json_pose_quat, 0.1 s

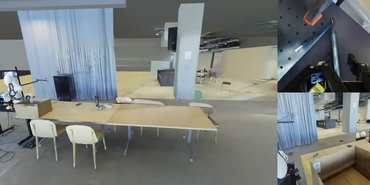R 120 -200 114, 21 29 -93, 70 -71 -6, 37. Camera 2949 -2300 1130, -14 95 -27, 99 14 0
{"arm": {"position": [0.120, -0.200, 0.114], "rotation": [0.098, -0.911, -0.371, -0.153], "gripper": 0.037}}

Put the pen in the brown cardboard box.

{"arm": {"position": [0.124, -0.195, 0.101], "rotation": [0.089, -0.906, -0.384, -0.155], "gripper": 0.031}}
